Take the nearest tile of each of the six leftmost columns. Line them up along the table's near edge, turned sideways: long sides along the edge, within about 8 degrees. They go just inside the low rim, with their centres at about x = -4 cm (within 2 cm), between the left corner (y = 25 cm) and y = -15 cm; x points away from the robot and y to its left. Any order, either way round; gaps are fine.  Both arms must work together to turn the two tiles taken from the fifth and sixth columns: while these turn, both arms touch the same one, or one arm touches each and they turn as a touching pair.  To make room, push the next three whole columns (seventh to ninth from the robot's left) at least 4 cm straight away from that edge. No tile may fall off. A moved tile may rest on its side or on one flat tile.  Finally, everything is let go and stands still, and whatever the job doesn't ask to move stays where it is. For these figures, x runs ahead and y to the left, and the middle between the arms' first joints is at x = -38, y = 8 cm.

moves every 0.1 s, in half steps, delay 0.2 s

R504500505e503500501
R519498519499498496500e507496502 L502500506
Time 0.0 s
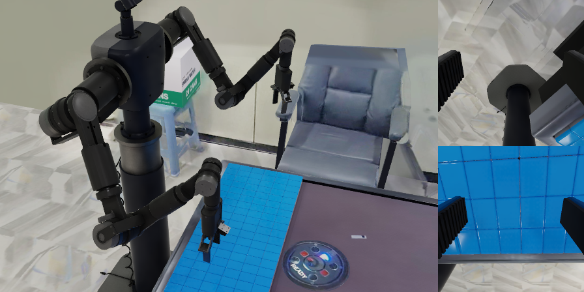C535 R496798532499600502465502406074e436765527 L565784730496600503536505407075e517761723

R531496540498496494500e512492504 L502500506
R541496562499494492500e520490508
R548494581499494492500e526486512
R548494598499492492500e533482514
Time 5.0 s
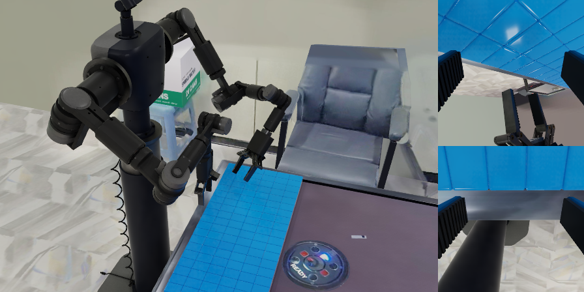C535 R488812613500600499470499405074e464739537 L516807636447571454552484416075e520766741

L455502493507494519500e501502508
L473502497504496511500e499502504
L491502499e499502503
hold
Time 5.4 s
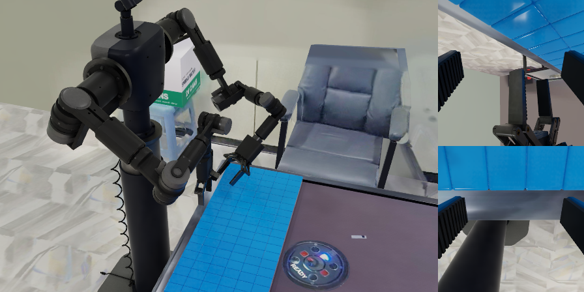C535 R488812613500600499470499405074e464739537 L504807634437562453558498419075e520767743

hold
hold
hold
R497510503 L499502498500500500460
R494520506 L499504498500500500460
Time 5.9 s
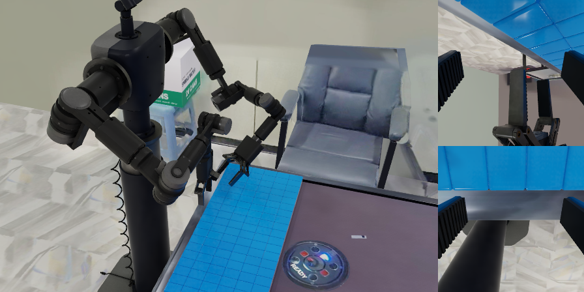C535 R488812613500600499470499405074e464739537 L503807634436561453559499419075e520767744

R492524507 L499504498500502500460
R493526509 L499506498500500500460
R492524507 L501506497500500500474
R492522507e501498502 L499506498500500500490
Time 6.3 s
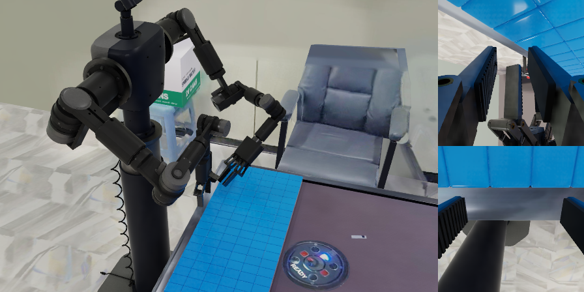C535 R487815614500600499470499405074e463740538 L503808634436561453559500419018e520767744

R494524502e501494497 L501506497
R500524494 L499506498
R504520492 L499506498
R506518494 L499506498
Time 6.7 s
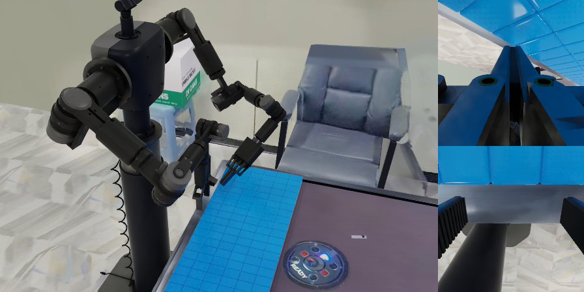C535 R486820616500600500470500405074e463741538 L503809634436561453559500419000e520767744

R510506499 L499506498
R511496502 L499506498
R513494502 L499506498
R513498500 L499506498
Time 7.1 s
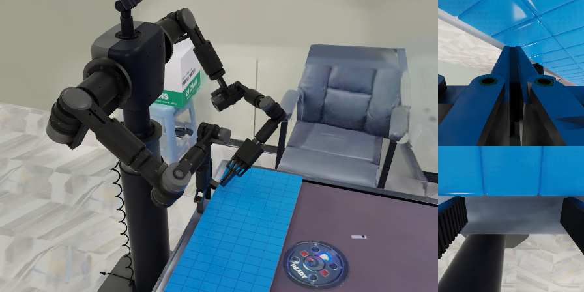C535 R488823615500600499470499405074e462742538 L503811634436561453559500419000e519768744

R512500498e508486499 L499506498
R510500499e508484497 L499506498
R503496497500498500484 L499508496
R494496500500498500484 L498508494
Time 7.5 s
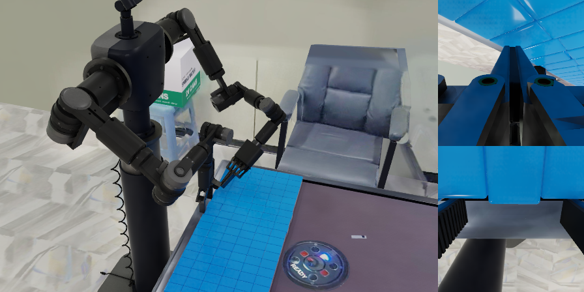C535 R489823615499600500470499405074e463741538 L503812633436561453559500419000e519768743

R492496503500500500489 L498506494
R491496503 L498504494
R491498503 L499504496
R492498503 L497504497
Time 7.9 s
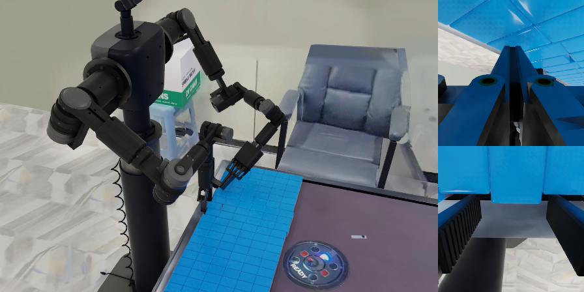C535 R489822615499600500470500404055e464739538 L503813632436561453559500419000e519768742

R492498503 L497506497
R494498502 L499504496
R494498500e506488498 L499504496
R494498500e506486498 L499504496
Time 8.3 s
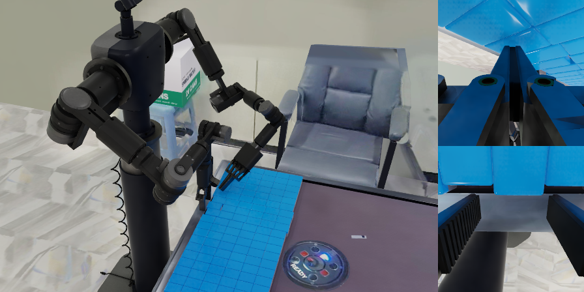C535 R488821616500600500470500405056e464739538 L503814632436561453559500419000e518768742

R497498499
R496498501 L499502498
R496498501 L499502498
R496498501 L497504497
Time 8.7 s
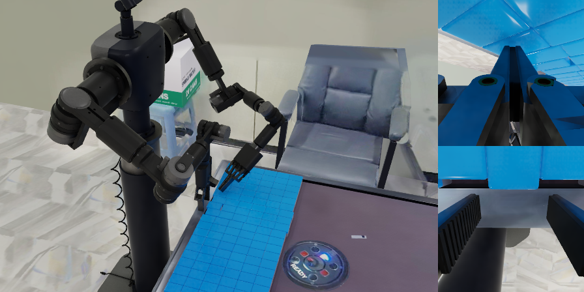C535 R487821615500600500470499405056e464738538 L502815631436561453559500419000e518768741

R496498501 L499504496
R496498501
R498498501500500500473e508484499 L500504500
R500496500500500500473e508482499 L500506500
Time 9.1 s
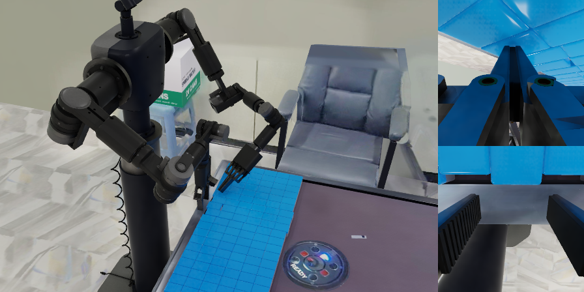C535 R486821616500600500470500405056e464738538 L502815631436561453559500419000e518768741

R503494497497500499482 L500506500
R502496499 L500506500
L500504500
Le508494504
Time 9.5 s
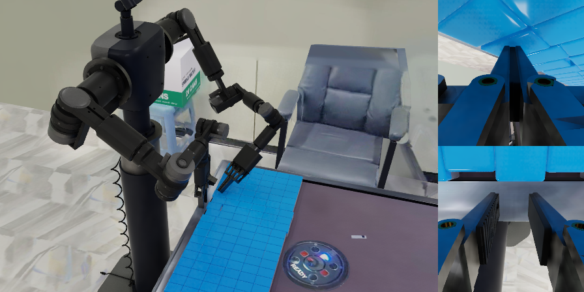C535 R486820616500600500470500405026e466735538 L502815630436561453559499419000e518768741

Le508494504
L501504502
hold
hold
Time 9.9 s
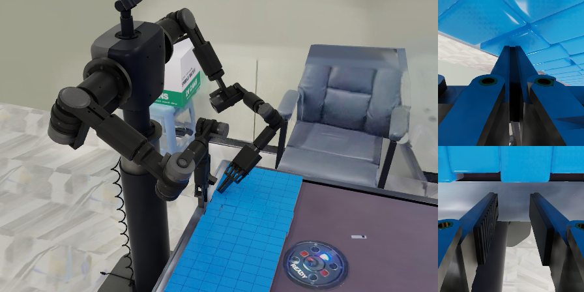C535 R486819617500600500470500405027e466735538 L501815629436561453559499419000e518768741

R510500492
R518500485 L500500500
R518502485
R518502491
R521500493
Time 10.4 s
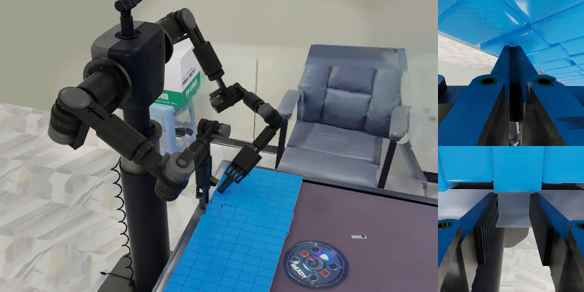C535 R488820614500600499471499404027e466735537 L501815629436561453559499419000e518768741

R523498494
R526498495
R524498496
R523498498
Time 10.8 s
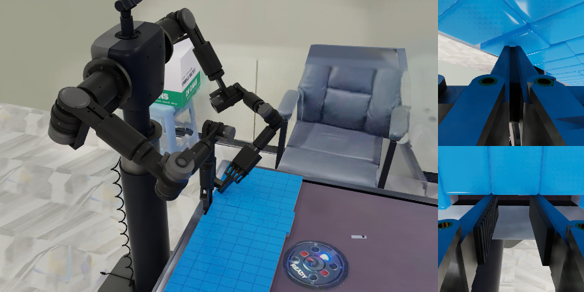C535 R491820613499600499471499404027e466734537 L501815629436561453559499419000e518768741

R524500496
R526500495
R525500493
R523498494
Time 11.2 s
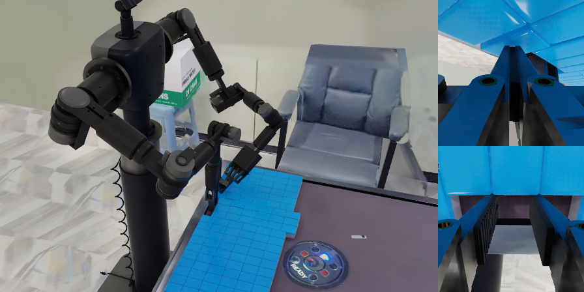C535 R496820612499600499470499404027e466733537 L501815629436561453559499419000e518768741

R520498495
R514500497
R498500501 L497500491
R484500503 L496498482
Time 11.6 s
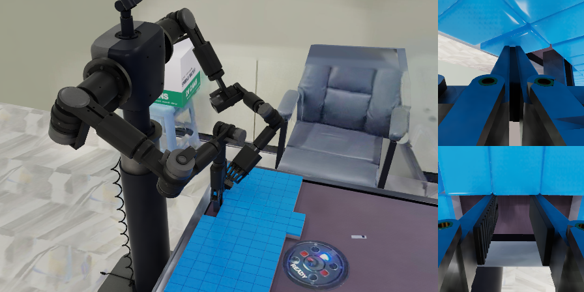C535 R500820611499600499470499405027e467732538 L501815629436561453559499419000e518768740

R478500504 L494500477
R475500502 L492502473
R485500501 L494500483e509490488
R485498499 L494500483e509488490
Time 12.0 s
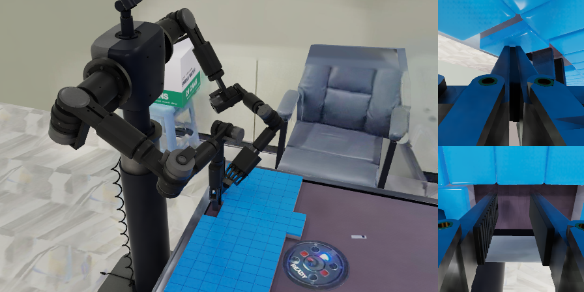C535 R499819612500600500470500405027e467732538 L501815627436561453559499419000e518767738

R478496497 L494502479
R484496497 L497500484
R496486501e505484496 L516488497
R501476508e509478501 L534478505
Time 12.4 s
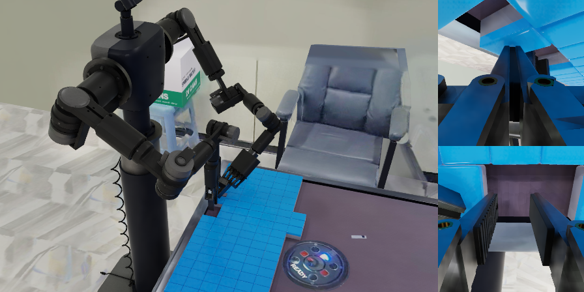C535 R495819612500600500470500405027e466733536 L499815622436561453559499419000e519766735

R508472516500500500514 L544472505
R508474529502500499514 L544472505
R513474536502500499524 L544472505
R514472540500500500517 L543474506e530464500
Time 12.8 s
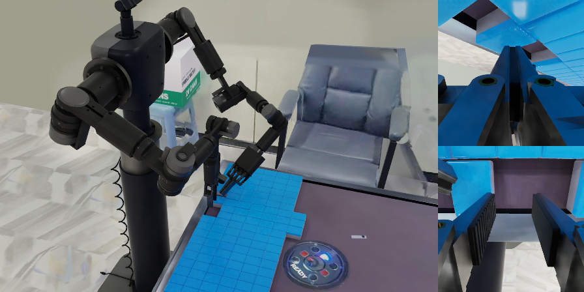C535 R495815614500600500470499405035e468730538 L505811623436561454558500419000e522762734

R509484524499500498511 L527484503e522474503
R503496509 L511496502
hold
hold
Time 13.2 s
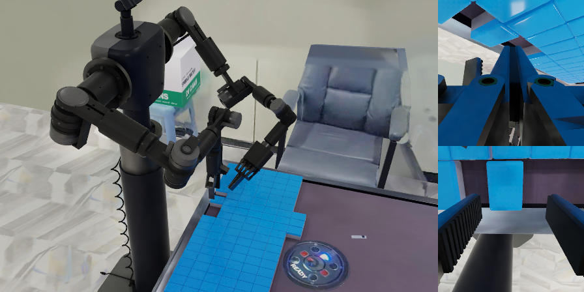C535 R497810620500600500470500405054e471728543 L511807624436561453558499419000e527757734

hold
R501508504 L501506496
R503518508 L499510492
R503522508 L497510491
R503524508 L497510491
R503522508 L499508490
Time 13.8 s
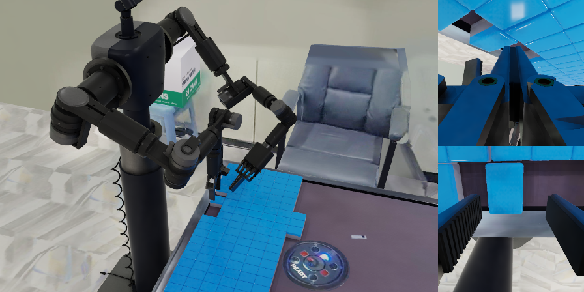C535 R497812620500600500470500405054e471729544 L512808624436561453559500419000e527757734

R503520508 L499508490
R501520504 L496510489
R500520500 L497510491e506490494
R500518500 L497510491e508488493
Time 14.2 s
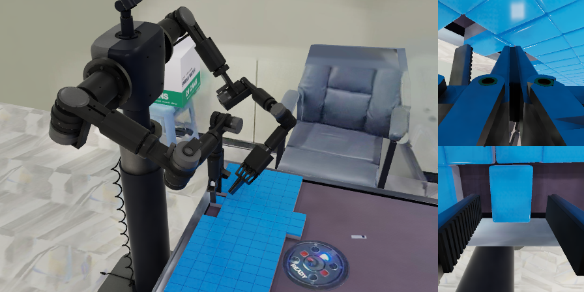C535 R498817622500600500470500405054e471731545 L512811622436561453559500419000e526756731

R498516501 L502512493
R498514501501500502487 L499510490
R500514500501500502487 L497508491
R500508500500500500475 L497508491
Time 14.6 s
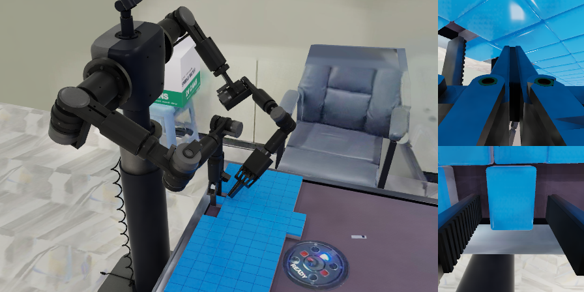C535 R498820622500600500470500405053e470733546 L511813620436561454559500419000e527755730

R498504501500500500486 L499510490
R501490496500500500491 L499506490
R503478490500500500491 L498502494
R505480490500500500491
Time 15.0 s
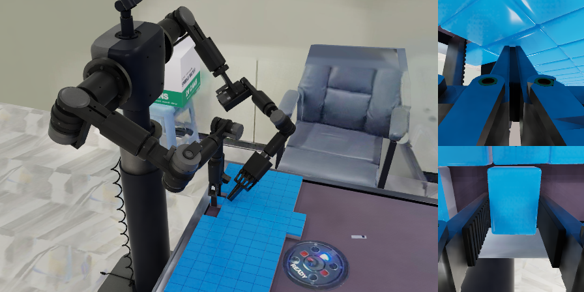C535 R498822622500600500470500405036e470734546 L511815618436561454559500419000e526755728

R500482489 L499500498
R497482486 L499500496e506492498
R497484486 L499500496e506490498
R499488490
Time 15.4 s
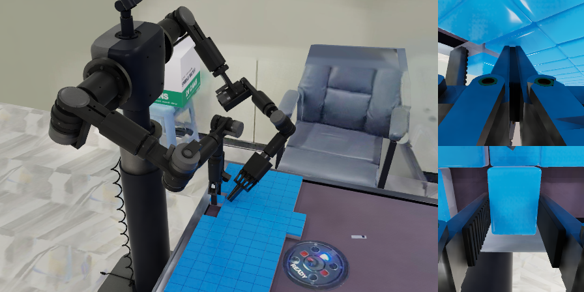C535 R498818620500600500470500405036e470732544 L510815617436561453559500419000e526755727

R499490490 L499502498
R499488490
R499488490
R499490490 L499502498
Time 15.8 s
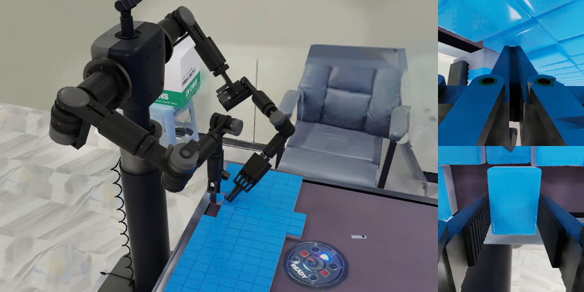C535 R497815619499600501470501404036e470730542 L510815616436561454559500419000e526754726

R500484494 L488492502
R501480497 L477482506
R501480497 L477482506
R499484498 L481486507
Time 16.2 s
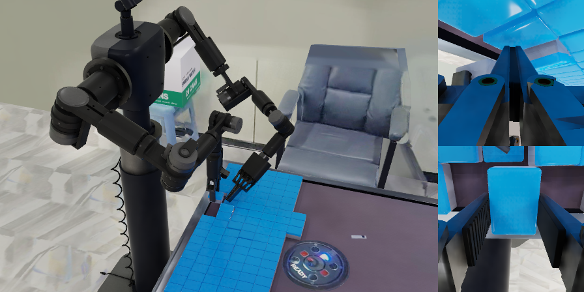C535 R497812618499600501470501404036e470729540 L508814616436561454559500419000e526754727

R502490499 L489492504
R502498499 L497500503
hold
hold
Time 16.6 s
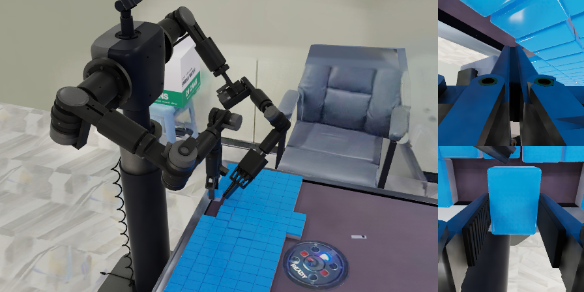C535 R496810618499600501471500404036e470727540 L506811617437562453560499420000e527755730

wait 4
R504498499499490498490 L503496503
R504500499499478498490 L513492506
R502500499500464500490 L505496509
R501500497500452500490 L493502509
R501500497500444500490 L491506512
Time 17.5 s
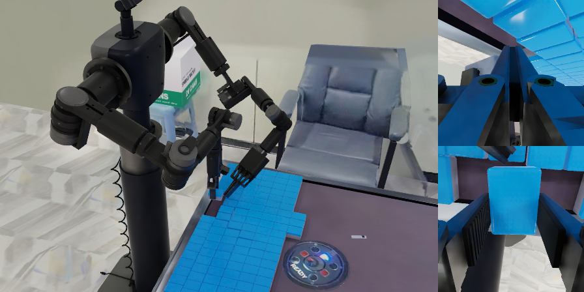C535 R497809617500600501484501401036e470726540 L507810618436561453559499419000e527755731

R502498499500438500490 L492504513
R502498499499436498490 L491500512
R501500497499434498490 L488500513e489518510
R501500497500434500490 L488502515e487520511
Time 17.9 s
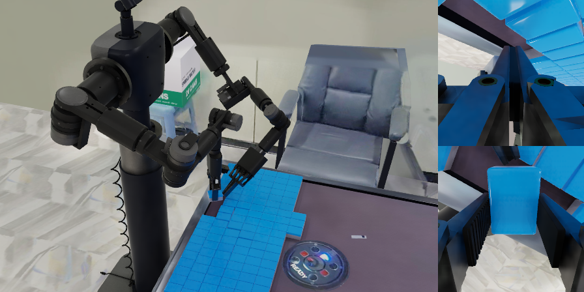C535 R496810616499600500529500404035e471724539 L506811620436561453559500419000e527757733

R502500499500434500490 L490500512
R502500499500438500490 L490500512
R500498500500440500490 L490500512
R500498500499468498490 L494500508
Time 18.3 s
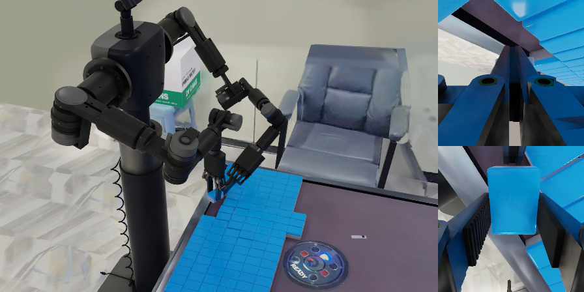C535 R496810616500600500573500431035e472721539 L504811623436562454559500419000e525760736

R502500499499472498490 L494500506
R500500500500458500490 L492500507
R501500502500474500490 L493500505e487514500
R502500499500488500490 L496500501e486514497
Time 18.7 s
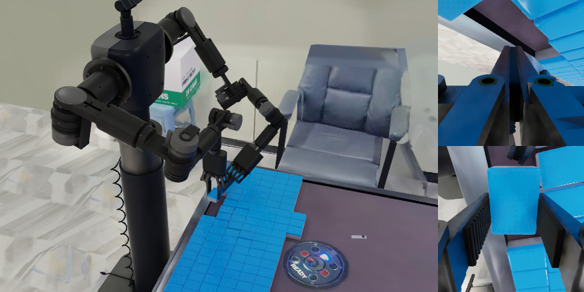C535 R496810616500600500591500458035e472719539 L502811625436561454559500419000e525761738

R500500500500486500490 L494498500
R494488483500492500490 L502488518
R490476465 L510476535
R497482473 L508484523
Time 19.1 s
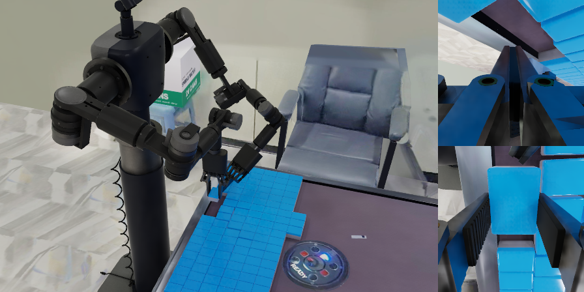C535 R496809616500600500595500469035e472718539 L501810626436561454559500419000e523763739

R501494491 L505498507
hold
hold
hold
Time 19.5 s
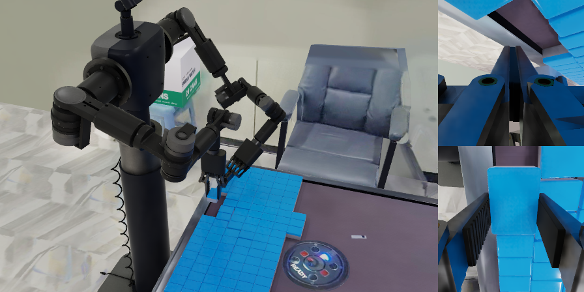C535 R496807612500600500595500469035e471716535 L502808630436561454559500419000e524763743

R498510494 L500504506
R493518487 L502508512
R494514489 L501506508
R494514489 L503506509
R493520486 L502510512
R494514489 L501508508
R492516488 L501508510
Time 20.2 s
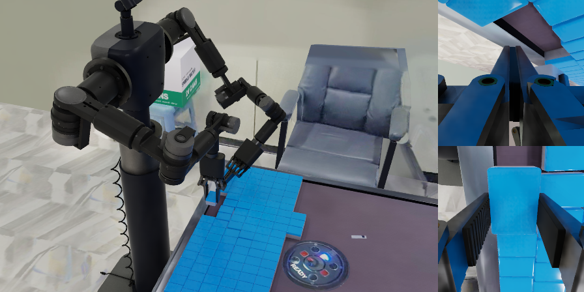C535 R494810609500600500595500469036e469717533 L503810632436561454559500419000e524763744

R493520486 L503508514
R494514489 L503506509
R494514489 L501508510
R493518486 L502510512
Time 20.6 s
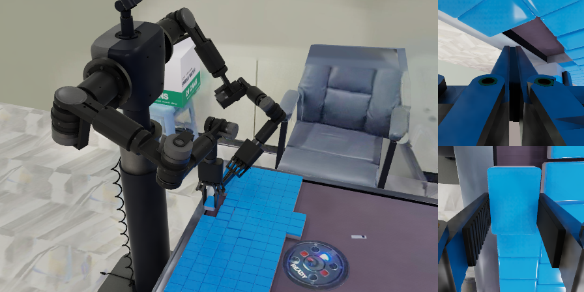C535 R493813607500600500595500469036e468719531 L503811634436561453559500419000e524764746

R493520487e495498493 L503512514
R497520492e499498496 L503512516
R499518492 L503512516
R498518494 L503512516
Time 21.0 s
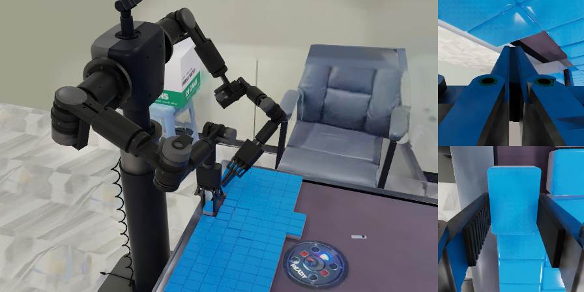C535 R492817605500600500595500470036e466720529 L504813636436561454559500419000e523765748

R504514492 L501514508
R510508492 L501514502
R504508494 L497506491
R496510499 L494500483
